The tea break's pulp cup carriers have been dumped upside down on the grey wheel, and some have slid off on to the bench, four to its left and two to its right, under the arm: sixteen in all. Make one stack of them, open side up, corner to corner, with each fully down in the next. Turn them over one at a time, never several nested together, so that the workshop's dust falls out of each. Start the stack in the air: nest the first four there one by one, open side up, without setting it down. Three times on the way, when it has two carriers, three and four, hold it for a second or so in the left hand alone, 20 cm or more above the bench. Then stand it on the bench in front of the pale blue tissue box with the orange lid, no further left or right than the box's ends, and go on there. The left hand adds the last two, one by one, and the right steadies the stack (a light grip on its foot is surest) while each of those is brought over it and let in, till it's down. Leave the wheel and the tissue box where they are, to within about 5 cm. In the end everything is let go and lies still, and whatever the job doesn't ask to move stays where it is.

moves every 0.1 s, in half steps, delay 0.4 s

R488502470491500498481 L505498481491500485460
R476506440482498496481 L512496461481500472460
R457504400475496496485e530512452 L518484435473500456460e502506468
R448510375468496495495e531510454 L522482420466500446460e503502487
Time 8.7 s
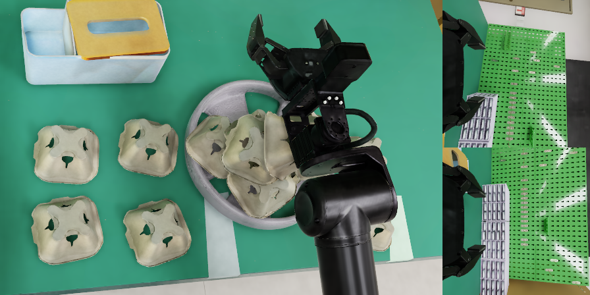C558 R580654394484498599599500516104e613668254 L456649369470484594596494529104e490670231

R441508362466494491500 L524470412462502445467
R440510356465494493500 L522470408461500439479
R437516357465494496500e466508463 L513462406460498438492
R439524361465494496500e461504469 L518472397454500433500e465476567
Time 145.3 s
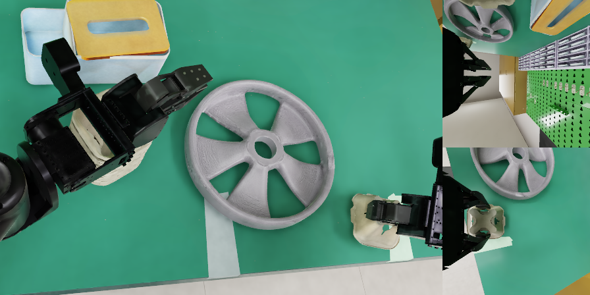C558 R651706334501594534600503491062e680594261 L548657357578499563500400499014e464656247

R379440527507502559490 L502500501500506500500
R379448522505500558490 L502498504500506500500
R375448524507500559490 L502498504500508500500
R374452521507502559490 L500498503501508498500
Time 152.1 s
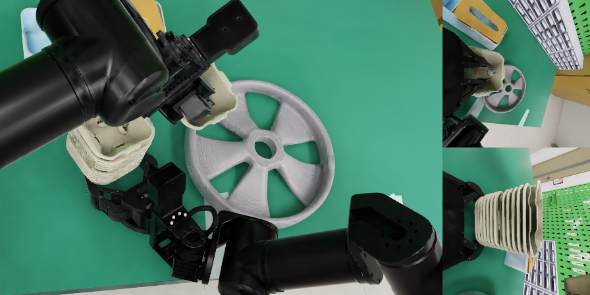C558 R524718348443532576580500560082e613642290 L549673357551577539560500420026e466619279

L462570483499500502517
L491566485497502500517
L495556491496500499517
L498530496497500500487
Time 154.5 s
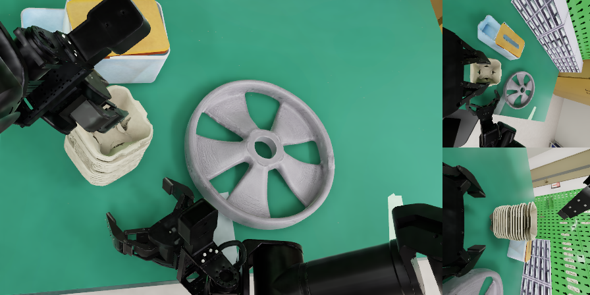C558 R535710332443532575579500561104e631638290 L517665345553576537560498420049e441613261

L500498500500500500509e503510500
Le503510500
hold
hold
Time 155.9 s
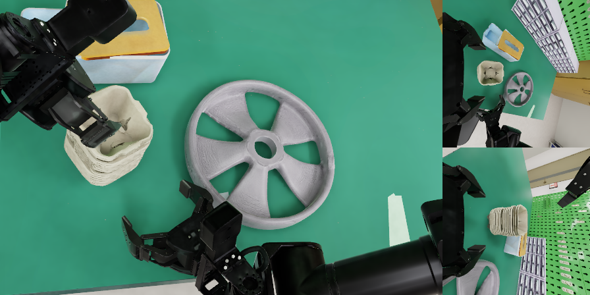C558 R538700329443532575579500561104e638632291 L513658343552576538560499420103e438611257

hold
hold
hold
hold
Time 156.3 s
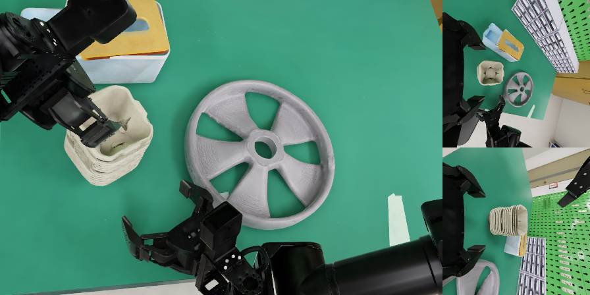C558 R538700329443532575580500561104e638632291 L513658343552576538560499420103e438611257

done
